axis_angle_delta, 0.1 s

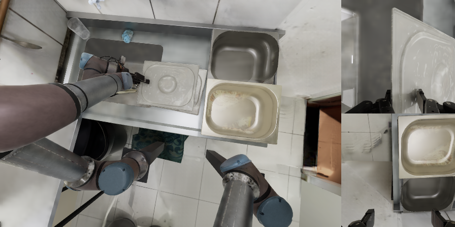R 378 -346 418, 47 3 -88, 0 100 3, 88. L 464 316 5, 0 -75 -66, 1 -66 75, 44. Camera 232 66 752, 10 10 -99, 16 -98 -9

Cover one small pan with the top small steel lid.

left position: 0.1 0.8 1.6; rotation: -0.05 -0.83 0.55 0.1; gripper: 0.3
